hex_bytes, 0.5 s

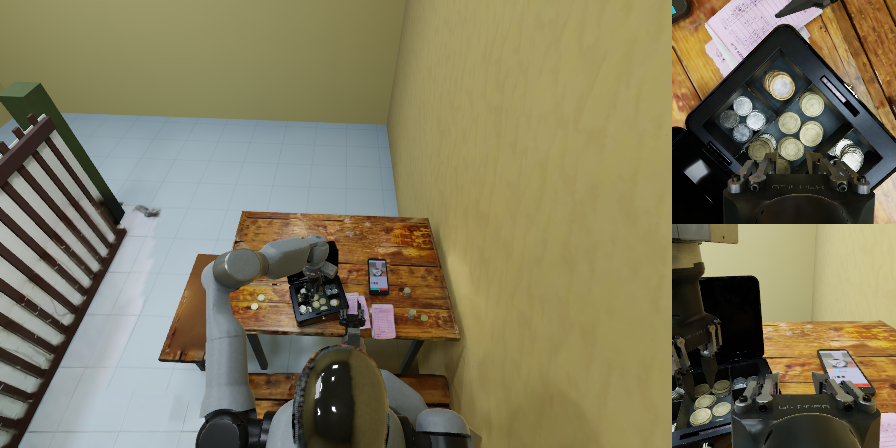R 89 1130 615, 4 30 95, 100 0 -4, 39. L -55 1195 675, 0 100 0, -48 0 -88, 34. Camera 1252, 2 75 66, 100 -3 0

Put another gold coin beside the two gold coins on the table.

8008008008008008009C67F97FF88C8007FF7FFACC
